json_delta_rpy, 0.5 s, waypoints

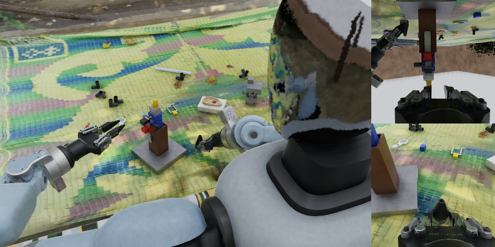R 553 -52 31, 66 24 -71, 33 -94 -1, 31. L 547 208 203, 46 -89 -1, 89 46 3, 24. Camera -243 272 883, 71 -24 -66, -32 -95 0

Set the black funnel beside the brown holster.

{"right": {"position": {"x": 0.7, "y": 5.7, "z": -4.1}, "rotation": {"roll": -0.3, "pitch": -0.1, "yaw": 0.0}, "grip": 0.00}, "left": {"position": {"x": 0.1, "y": 3.1, "z": 0.3}, "rotation": {"roll": -0.4, "pitch": 0.3, "yaw": -0.4}}}
